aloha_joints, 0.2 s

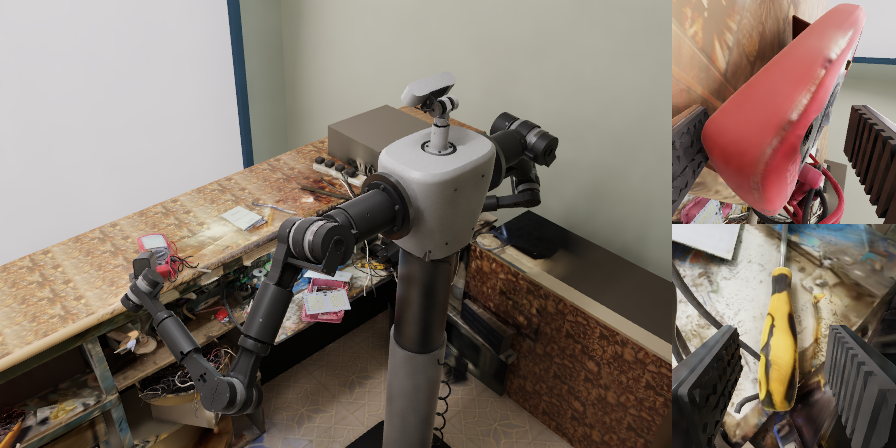R joints -84 51 46 -102 32 37 0, 416 -234 59, 49 45 -75, 67 -74 0, 38. L joints -69 -46 62 -114 -94 49 -44, 505 607 376, 78 -51 -37, 31 -19 93, 62. Camera -866 1068 1458, 63 -53 -56, -64 -77 0
[-1.196, -0.796, 1.087, -1.987, -1.643, 0.864, -0.777, 0.77, -1.467, 0.886, 0.795, -1.778, 0.566, 0.643, -0.005, 0.48]

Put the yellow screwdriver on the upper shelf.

[-1.196, -0.796, 1.087, -1.988, -1.643, 0.864, -0.777, 0.78, -1.462, 0.932, 0.800, -1.745, 0.535, 0.650, 0.000, 0.49]
